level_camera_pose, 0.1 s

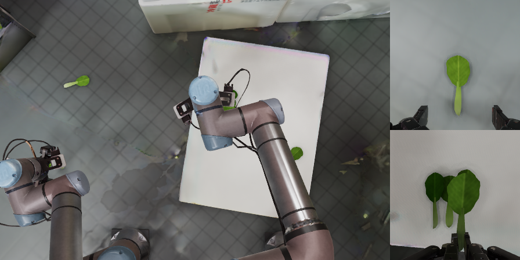R -10 1224 139, 0 100 0, -8 0 -100, 11. L -557 1284 -77, 0 100 0, 21 0 98, 88. Camera 1340, -4 100 4, 100 4 0
R498806285500600500492500400011 L361821231500600500521500598088

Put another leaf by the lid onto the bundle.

R501810284500600499492500400000 L362827230500600500522500598088
